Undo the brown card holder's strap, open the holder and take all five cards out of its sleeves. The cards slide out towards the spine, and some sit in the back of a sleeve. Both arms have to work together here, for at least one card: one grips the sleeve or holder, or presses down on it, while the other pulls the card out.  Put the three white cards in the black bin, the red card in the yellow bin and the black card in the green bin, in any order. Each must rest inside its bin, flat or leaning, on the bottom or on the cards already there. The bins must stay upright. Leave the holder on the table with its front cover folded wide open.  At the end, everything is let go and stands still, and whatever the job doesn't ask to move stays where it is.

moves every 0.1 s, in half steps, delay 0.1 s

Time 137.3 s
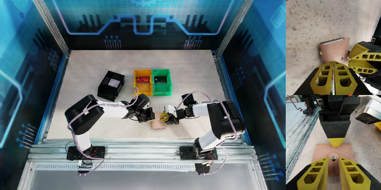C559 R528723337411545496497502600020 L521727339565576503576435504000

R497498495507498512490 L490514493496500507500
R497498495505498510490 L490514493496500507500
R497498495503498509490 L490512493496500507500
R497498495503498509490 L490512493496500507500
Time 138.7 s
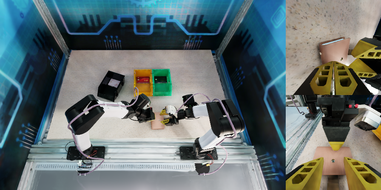C559 R528722336408538496495498600041 L521728339564576503576435503000

R531486507499504468500 L468438495515524506500
R535478517504502457500 L456430495521530506514
R540484514503500449500 L456420501529536500508
R535492510488508457500 L453420511535540494512
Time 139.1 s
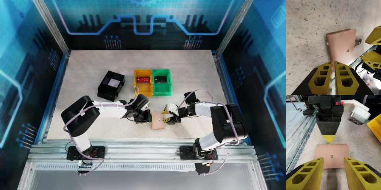C559 R531719338412548498498499600041 L515727335558582498581442493007

R529500502475516465500 L449424510540544491505
R523506494464524475496 L444438504540546491513
R519502499460530480500 L438452496538548492509
R514496508461534484495 L438454496538550492513
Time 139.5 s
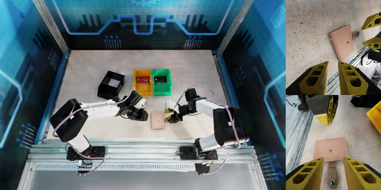C559 R534719339419558498505510599039 L506721336557582499578446470021

R512494514463536485500 L440454499538550492509
R511494518463538485495 L442452497540550491513
R511492520463538485500 L443452496540550491509
R510492522462538487500 L441454495540552493513
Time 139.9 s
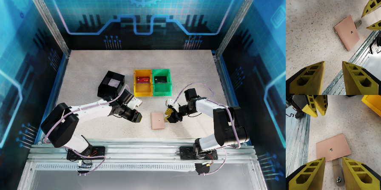C559 R534720339421561498521530593033 L496719335556583499570452447038

R510492524462536487500 L441454495540552493509
R508496521462536487495 L440458492540552493513
R509500519460536486495 L439460488538552492509
R510504515458538486495 L439460488538552492514
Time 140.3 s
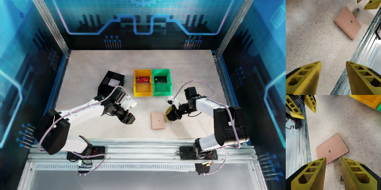C559 R534719342422562500538547580028 L485716335555584500555464424056

R510504515459538484500 L441460489538552492509
R509504517459536484500 L439462486538552492513
R507504519461536484500 L440464484537552494509
R508506515458536486494 L441464482537552494522
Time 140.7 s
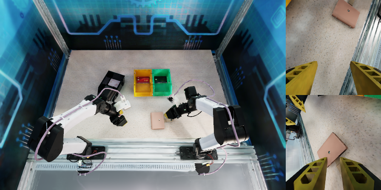C559 R535720343424565501552560561026 L475714335555584501537477410074

R507506512460536486494 L443466481537552494517
R507504512470526487500 L461468482529542492509
R507506512475522486500 L466470481525538493500
R506508514477520487500 L470472483523536492500
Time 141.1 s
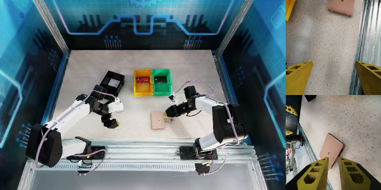C559 R535721344425566500560568542020 L467712334554584501519489403091

R506510514479520487500 L469470485523532492500
R506508514483516487500 L479468487521526492500
R506510514483518487500 L491468489517520491500
R506514516481520486500 L498470491514512489500
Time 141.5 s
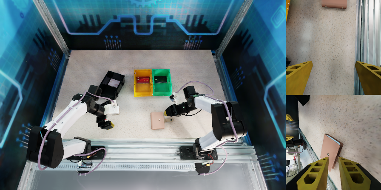C559 R535723344426567499564571529020 L462712333553585500509494401091

R506516516481520488500 L504470495512508489500
R504518514479522487500 L504470495510504488500
R504518516481522486500 L504472495507502490500
R504518516481522486500 L503472497507502490500
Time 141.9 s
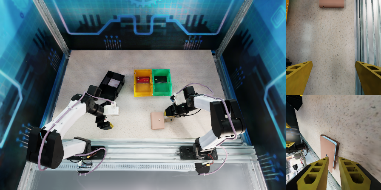C559 R536725344427568497567573510020 L462711333554584500505497400091

R504514514487514488500 L503476497505502491500
R503510511495508488500 L504484499504502495500
R503506511501504490500 L504490501
R503504511503500490500 L503492503
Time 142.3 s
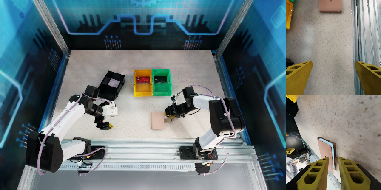C559 R536726345427568497569573500020 L462709332557582501504498400091

R503504509505500489500 L503494505
R503504509505498489500 L501494504
R502502509505498491500 L500496506
R502498509504500495500 L500496506
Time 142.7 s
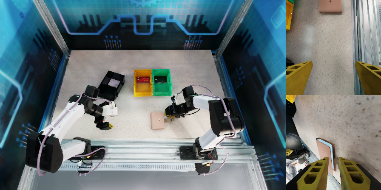C559 R536727345429571497571571501020 L462709332557582501504499400091

R502496509 L501496504
R501498504
hold
hold
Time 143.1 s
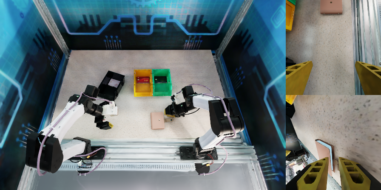C559 R536727346431572498572570502020 L463708332557582502504499400091

hold
R486500498
R474504496
R468504497
R471504500
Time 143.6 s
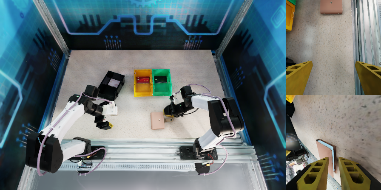C559 R533727345430572497572570503020 L463708332557582502504499400091

R475506499
R475506499
R484508497
R493508496
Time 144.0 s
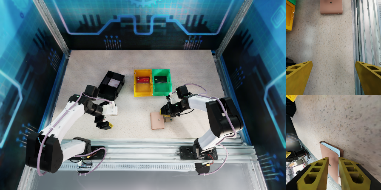C559 R529727346430572498572570503020 L463708332557582502504499400091

R501508496
R502508494
R500496494
R498482493
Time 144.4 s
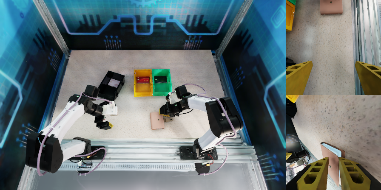C559 R528727346430572498572570501020 L463708332557582502504499400091

R490468493500498492505
R481456492501498484505
R468444495502498471510
R462442495499502462508
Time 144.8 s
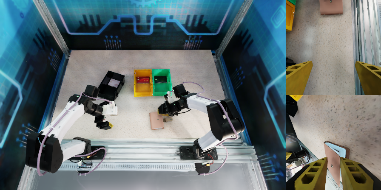C559 R524722346435576498576565505028 L463708332557582502504499400091

R456450493497506453511
R457460491497510447507
R457480491496512443509
R457502491493514439506
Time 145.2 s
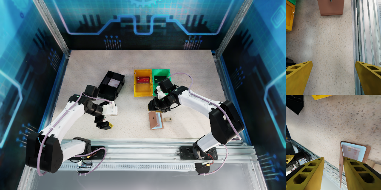C559 R513712346447585500585552510039 L463708332557582502504499400091

R461528492493514439500
R464540494494514442500
R470552497496514449500
R473560498498512458500
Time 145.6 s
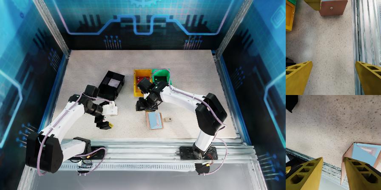C559 R500713345468595499594532509044 L463708332557582502504499400091

R494548500499510468500
R500548500501508477500
R499542504501508484500
R493544504502506488500
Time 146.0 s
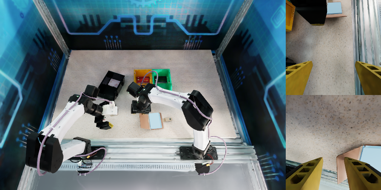C559 R495721344480598499598520505044 L462708332557582502504500400091

R492536506500504492500
R494534507502502494500
R495530509504502495500
R493532508504502495500
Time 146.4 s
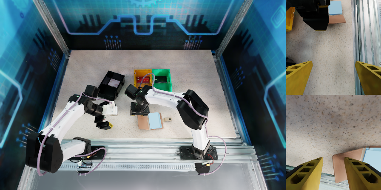C559 R494724343482598498598518504044 L462708332557582502504500400091

R496534507504502495500
R498534506
R502536507
R505538506502502494500
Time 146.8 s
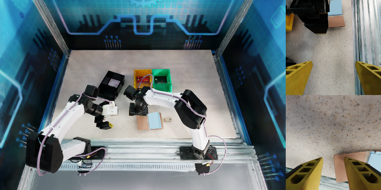C559 R492726344481598499598519504044 L462708332557582502504500400091

R510538503500502492500
R513534500500502492500
R515530498500502492500
R518528497498500491500
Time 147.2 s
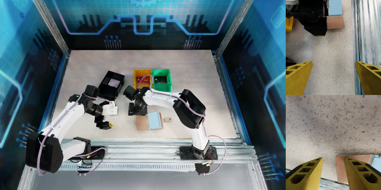C559 R491728345480598500598520504044 L462708332557582502504500400091

R518528497499500489500
R518528495499500489500
R518526497498500491500
R514518496500500494500
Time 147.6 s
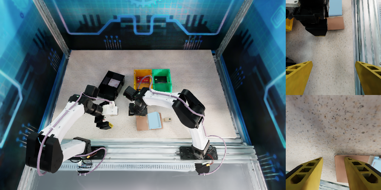C559 R492729345482598499598518504044 L462708332557582502504500400091

R506508500
R502504501
R504504501
R502504501
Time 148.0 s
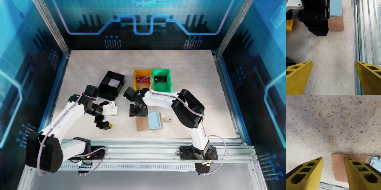C559 R492731344483599499599517504044 L462708332557582502504500400091

R504504501
R509466498499500502500
R514430494500500508500
R533404493499500518500
R549382490500500529500
R565384492499500539495
R569400491497498545495
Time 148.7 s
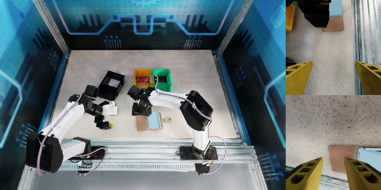C559 R498722343478598501598522502043 L462708332557582502504500400091

R545430490497494539500
R538442491497490545500
R537448494501488552500
R552452495502490557500
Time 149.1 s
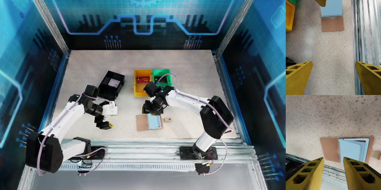C559 R511717342466594499594534498039 L462708332557582502504500400091

R544450499506490558500
R523452501509486555500
R510458501510484549500
R503462503512484543500
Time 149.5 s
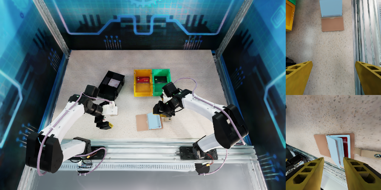C559 R523717341450587497587549494039 L462708332557582502504500400091

R499462504511486539495
R496462505513488535495
R494460507513488533500
R494460505514490531500
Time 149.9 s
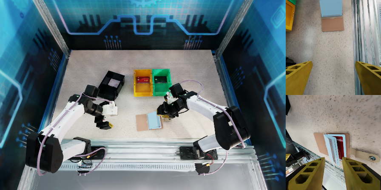C559 R527719340442581496581558496035 L462708332557582502504500400091

R496460507512490531500
R496462505512492529500
R496462507513492527500
R490462505512492524500
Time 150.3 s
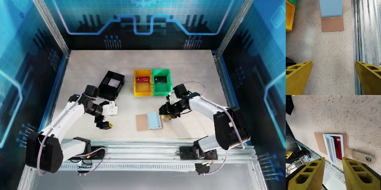C559 R529719340438578496578562496035 L462708332557582502504500400091

R486458506512492522500
R483456508513492520500
R485458508511494520500
R485458508511494520500
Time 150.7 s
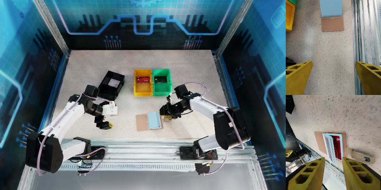C559 R529719340437577496577563497035 L462708332557582502504500400091

R485458508511494520500
R486464506509496517500
R488472505507496512500
R493484504504498507500
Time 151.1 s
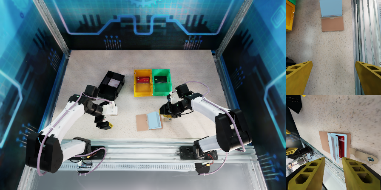C559 R528715341432573497573568501035 L462708332557582502504500400091

R496492505
R498494506
R498496506
R498496506
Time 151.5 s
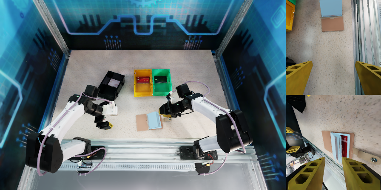C559 R528714341430572497572570502035 L462708332557582502504500400091

R498496506
R499496504
R499498504
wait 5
R485506502499496498500
R468514503499490498500
R455520503499486498500
R452532500495486496500
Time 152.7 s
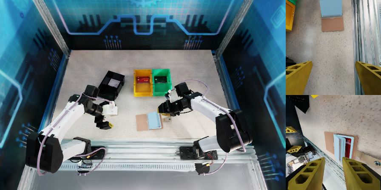C559 R523713342430571496570571508035 L462708332557582502504500400091

R469532499495492496500
R485524502495498496500
R495518503
R498518499495502496500
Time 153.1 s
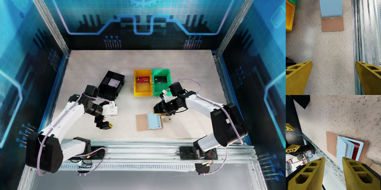C559 R520715342430571493570571510035 L462708332557582502504500400091

R499520498495502494500
R501530496493500494500
R502538494493500494500
R504540495495500496500
